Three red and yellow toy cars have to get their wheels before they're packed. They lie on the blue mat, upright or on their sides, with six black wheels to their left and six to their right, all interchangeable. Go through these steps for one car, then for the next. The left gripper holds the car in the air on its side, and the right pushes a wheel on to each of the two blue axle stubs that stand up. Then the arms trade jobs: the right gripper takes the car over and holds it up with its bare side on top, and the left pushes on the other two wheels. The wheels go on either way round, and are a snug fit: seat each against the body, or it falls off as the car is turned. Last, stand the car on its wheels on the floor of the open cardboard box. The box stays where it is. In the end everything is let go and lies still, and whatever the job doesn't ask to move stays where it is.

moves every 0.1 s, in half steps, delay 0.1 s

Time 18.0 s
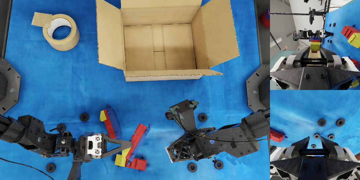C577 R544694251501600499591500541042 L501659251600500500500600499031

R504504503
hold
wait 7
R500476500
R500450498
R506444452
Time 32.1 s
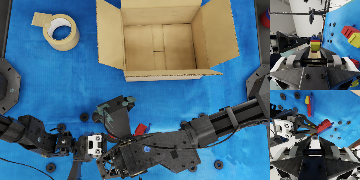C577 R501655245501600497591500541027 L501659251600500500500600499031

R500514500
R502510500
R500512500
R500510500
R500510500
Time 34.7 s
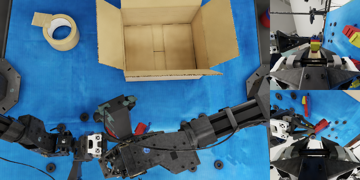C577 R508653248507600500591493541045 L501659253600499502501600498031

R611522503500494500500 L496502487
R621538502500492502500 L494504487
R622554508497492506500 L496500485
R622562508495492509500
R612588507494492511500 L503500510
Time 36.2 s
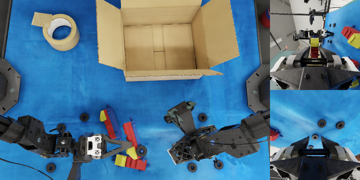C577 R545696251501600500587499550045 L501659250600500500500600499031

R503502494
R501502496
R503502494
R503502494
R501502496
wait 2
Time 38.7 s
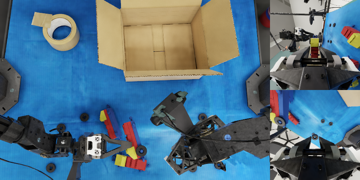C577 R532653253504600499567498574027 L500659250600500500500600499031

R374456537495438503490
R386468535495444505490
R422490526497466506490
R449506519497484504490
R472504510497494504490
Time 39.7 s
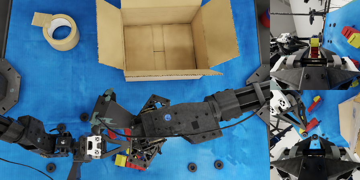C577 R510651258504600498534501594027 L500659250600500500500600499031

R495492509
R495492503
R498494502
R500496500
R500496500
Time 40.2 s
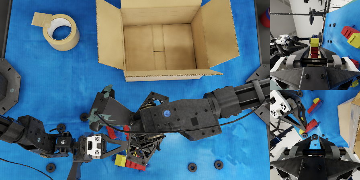C577 R509650259502600497534502594027 L500659250600500500500600499031

R502496500
R502496500
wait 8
R486498502494486501490
R471494504487470504490
R448492511480448513490
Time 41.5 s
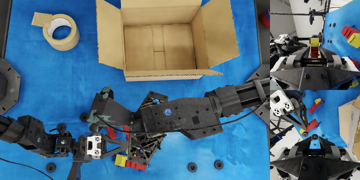C577 R507648259501600494525506597027 L500659250600500500500600499031

R431496517475434519490
R425496518473428523490
R425496516474430527490
R436510511480442526490
R445520507485454522490
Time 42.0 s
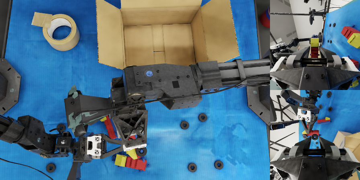C577 R493645263491596473468522592027 L500659250600500500500600499031

R462540499488468515490
R475550495491480509490
R487560494495492503490
R495570493
R499566494
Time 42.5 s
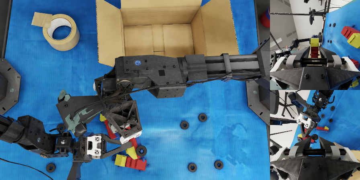C577 R488653264486594467452523585027 L500659250600500500500600499031

R499560492
R501546492
R503534492
R503524494
R503522494
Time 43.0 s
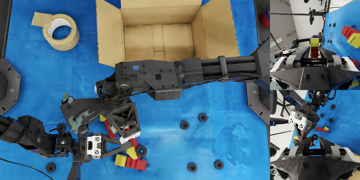C577 R488657264486594467453523585027 L500659250600500500500600499031

R503520492
R503520492
R501516494
R501510496
R501506496
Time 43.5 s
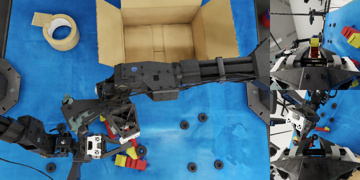C577 R488659263488594467453524585027 L500659250600500500500600499031

hold
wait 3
R504496503507496505490
R509492505515494508490
R515486508523500509490
R521478509529508510490
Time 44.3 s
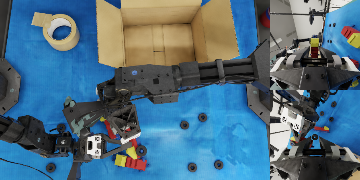C577 R489661264486595473452517586027 L501659251600500500500600499031

R527480512530524502490
R531482508529536498490
R537486509521546493490 L501498496
R539486507517550490490
R542488504512552489490
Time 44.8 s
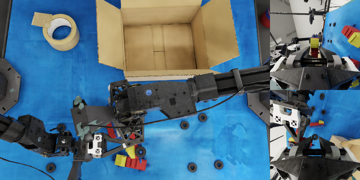C577 R495660268486599497485501599027 L501659251600500500500600499031

R540486499507554491490
R543490496501554490490
R541490493499552490490
R538488491499546492490
R534488488499538494490
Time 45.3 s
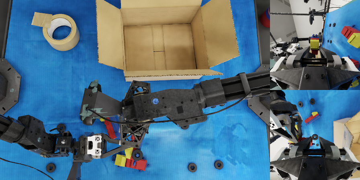C577 R501660269494600502527500596027 L501659251600500500500600499031

R524488489500520498490
R515488490500506500490
R512486489
R509486491
R507486491
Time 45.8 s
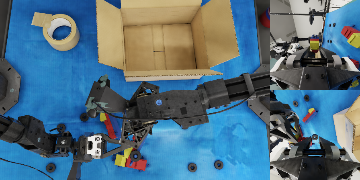C577 R503660268495600502533500594027 L501659250600500500500600499031

R507488491
R505490493
R503492494
R500496498
hold
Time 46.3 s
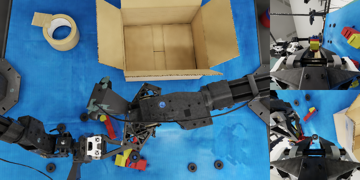C577 R504659267494600503533499595027 L500659250600500499500600499031

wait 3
R494484503
R487470506
R494452497498502498490
R503446490
R518468472495502493490
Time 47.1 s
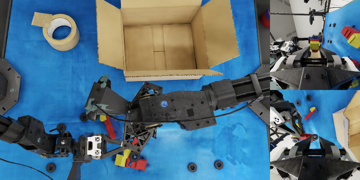C577 R506651265497600502532499595027 L501659250600500500500600499031

R528488457493504491490
R527494461493504493490
R522496471495504493490
R512500489
R503502505
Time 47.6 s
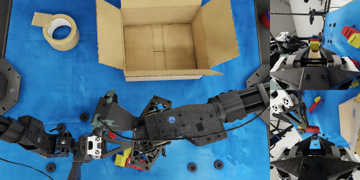C577 R511650256503600498533501594027 L501659250600500500500600499031

R497502510
R496502512
R496502512
R496502512
R496500512
R497500510
R497500510
R497500506
R499500504
hold
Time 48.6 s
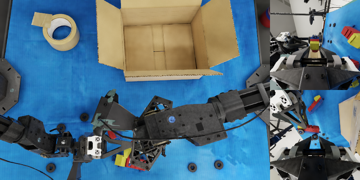C577 R511650257503600498534501594027 L501659250600500500500600499031

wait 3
R497504506
R497508506
R497512510
R497512508
R499508506
R500504502
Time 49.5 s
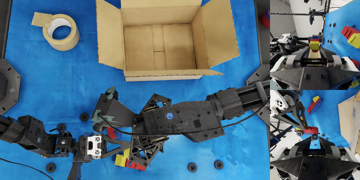C577 R510652259503600498536501593027 L501659250600500500500600499031

hold
hold
hold
R502506500
R502512500
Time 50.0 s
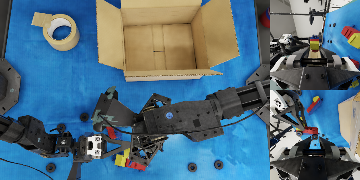C577 R510652259503600498535501594027 L501659250600500500500600499031

R500516500
R500516498
R500516498
R500518498
R500514498
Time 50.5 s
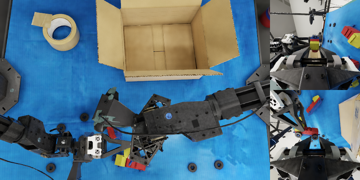C577 R510655259503600498535501594027 L501659251600500500500600499031

R500508498
R500506498
R500508500
R500508498
R500508498
R500506500
R500506498
R500506500
R500506500
R500506500500498500518
R500504500500498500518
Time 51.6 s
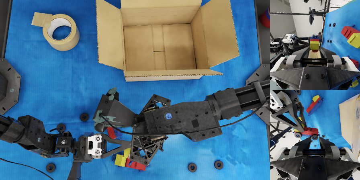C577 R510656259502600498534502594032 L501659251600500500500600499031

R500502500500500500512
L501500506
L501500504
L501500504
L501500506
R498480498 L501500504
R499458496 L499500504
R498430498498518500507
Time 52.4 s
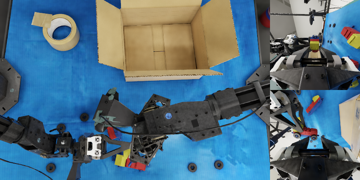C577 R511654259503600498534501594043 L501659251600499500501600499031

R498414498498536502506
R504438503500560502500 L499502496
R507466505499578504500 L499502496
R509480505497586504500 L499504496498512514490
R511484508497588504500 L499502494497522526490
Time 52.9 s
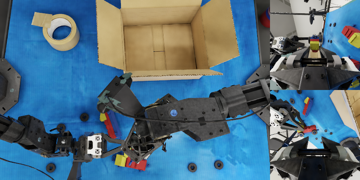C577 R512646259503600497574499567049 L501659250600502498498600499031

R513488510497588504500 L498500498500534542490
R513490510497588504500 L498498502505540553490
R515490510497586504500 L496502501518542559490
R513492510498588502500 L496504501528542560490
R511492508498588502500 L498496498541538558490
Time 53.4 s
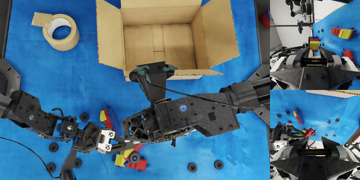C577 R515647261501600496600499495049 L500660250584546471457589518031

R507494505498588502500 L498494502553534556490
R496498499498586502500 L498490500563530555490
R487500494498584502500 L501488504574524552490
R463504479496570501500 L502494502580516549490
R440510466498554502500 L498500500585510546490
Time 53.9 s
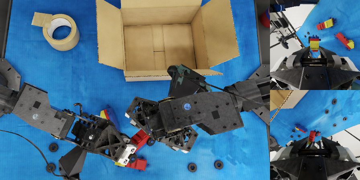C577 R513649260499600496579499439049 L500659251555583490437550560031

R442508466498530502500 L498498498578502537490
R454504468498510502500 L498498498571496530490
R475496476 L502496500552494519490
R488492484 L502496498539494513490
R497490490 L502496498522496505490
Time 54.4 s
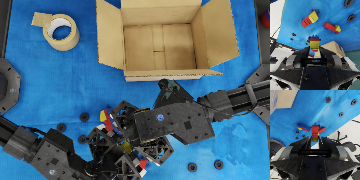C577 R504651256498600496571498429049 L500659252536588531430503571031

R499490490 L501498496510498501490
R499490490 L501498494
R499490492 L503498494
R499494492 L503498494
R499496496 L501498494
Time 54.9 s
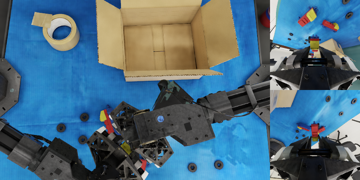C577 R504650255497600495571499429049 L500659252535587535429500571031

L499500494
L499500496
hold
hold
hold
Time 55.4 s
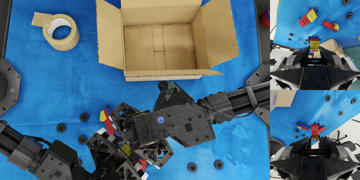C577 R504650255497600495571499429049 L500659251536587535429500571031

R502516500502498502500
R501528504504498503500
R505536505504496503500
R507534505504496503500
R506532503
R506526503
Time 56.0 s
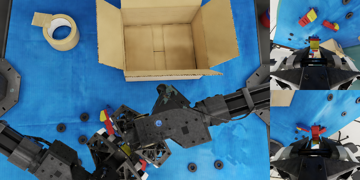C577 R503658255496600497571501430049 L500659251536586535429500571031

R504522503
R506520503
R506512503
R506506503
R506500503
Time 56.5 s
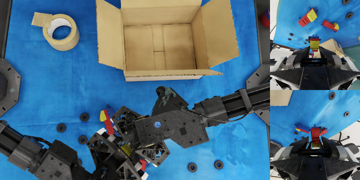C577 R503661255495600497571501430049 L500659251536586535429500571031

R506500503
R506500503
R506500503
R504496503
R502494500
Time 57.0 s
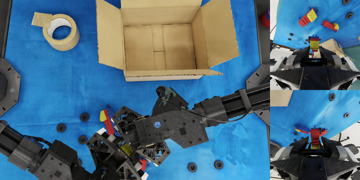C577 R504662256496600497572501430049 L500659251536586535429500571031

R500494500
hold
hold
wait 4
R500500500500500500468
R500500502500500500468
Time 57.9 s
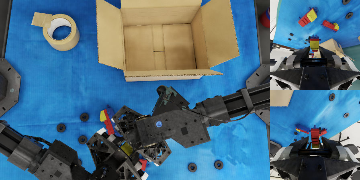C577 R504662256495600497572501431037 L500659251536586535429500571031

R500500500500500500480
R500500502500500500487
R500500500500500500487
R500500502500500500487
L502500500500500500514
L500500498498500500514
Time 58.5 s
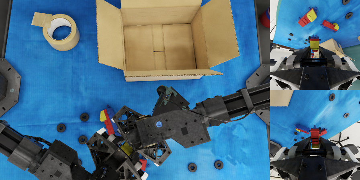C577 R504662256495600497572501431031 L500659251535587535429500571037

L500500500500500500511
hold
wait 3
L491476491
L482452481
L463430479
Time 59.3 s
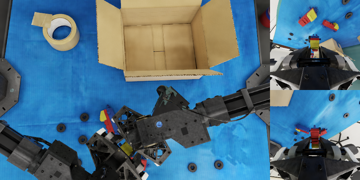C577 R504662256495600497572502431031 L499657251535586537428499570043

L446414479498504500500
R500474500 L420430521500504502500
R500448498 L401454561
R496430483489486521490 L385484591496496501500
R492428469476470541490 L379502601490488501500
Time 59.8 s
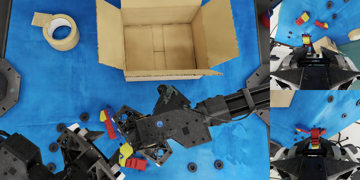C577 R504654255489599493576504435031 L479644259535587535429500570043

R490458468472464559490 L397528575474462498500
R491490475471466565490 L411550542462442499500
R491512489478474570490 L441564504457430502500
R490518501484484573490 L462568481457426506500
R489522509494490574490 L476568468458424510500
